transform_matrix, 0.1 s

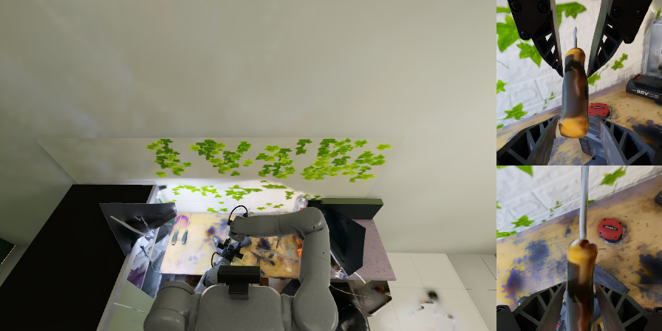R 440 41 172, 45 3 -89, -32 -93 -19, 27. L 397 63 133, 91 -33 -25, -37 -91 -17, 37. Camera -103 -43 1277, 67 4 -74, 3 -100 -3
right matrix: 0.836 -0.321 0.445 0.440 -0.373 -0.927 0.033 0.041 0.402 -0.193 -0.895 0.172; gripper: 0.027
left matrix: 0.175 -0.372 0.911 0.397 -0.244 -0.913 -0.326 0.063 0.954 -0.165 -0.251 0.133; gripper: 0.037

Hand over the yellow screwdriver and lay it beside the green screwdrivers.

right matrix: 0.837 -0.320 0.444 0.440 -0.372 -0.928 0.033 0.040 0.402 -0.193 -0.895 0.171; gripper: 0.000
left matrix: 0.177 -0.370 0.912 0.397 -0.245 -0.914 -0.323 0.063 0.953 -0.166 -0.252 0.133; gripper: 0.000
